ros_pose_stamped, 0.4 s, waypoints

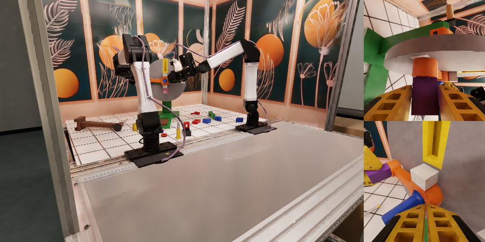R 384 -3 253, 94 20 -27, 21 -98 1, 0. L 450 114 252, 22 -93 -30, -18 -34 92, 30. Camera -667 608 328, 80 -54 -26, -55 -83 0
right_pose: {position: {x: 0.3837, y: -0.0029, z: 0.2526}, orientation: {x: -0.791, y: -0.089, z: -0.602, w: 0.060}}
right_gripper: {position: 0.0000}
left_pose: {position: {x: 0.4498, y: 0.1141, z: 0.2517}, orientation: {x: 0.806, y: -0.011, z: 0.144, w: 0.574}}
left_gripper: {position: 0.0298}

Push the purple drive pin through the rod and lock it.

right_pose: {position: {x: 0.3856, y: -0.0084, z: 0.2529}, orientation: {x: -0.791, y: -0.081, z: -0.605, w: 0.049}}
left_pose: {position: {x: 0.4585, y: 0.1154, z: 0.2803}, orientation: {x: 0.717, y: 0.027, z: 0.113, w: 0.687}}
left_gripper: {position: 0.0192}
